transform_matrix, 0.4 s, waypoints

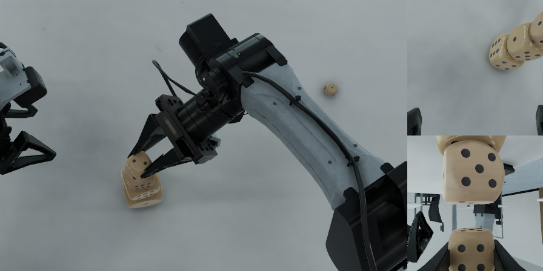R 251 20 191, -46 73 -50, -85 -53 0, 30. L 309 178 150, 2 -69 -72, -84 -40 36, 92. Camera 48 7 972, 29 -9 -95, -2 -100 9
right matrix: 0.263 -0.848 -0.459 0.251 -0.425 -0.529 0.735 0.020 -0.866 0.002 -0.500 0.191; gripper: 0.030
left matrix: 0.542 -0.840 0.018 0.309 -0.599 -0.401 -0.693 0.178 0.590 0.365 -0.721 0.150; gripper: 0.092

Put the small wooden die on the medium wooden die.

right matrix: 0.266 -0.848 -0.458 0.251 -0.425 -0.530 0.734 0.020 -0.865 -0.001 -0.502 0.178; gripper: 0.000
left matrix: 0.541 -0.841 0.017 0.309 -0.600 -0.400 -0.693 0.178 0.589 0.364 -0.721 0.150; gripper: 0.093
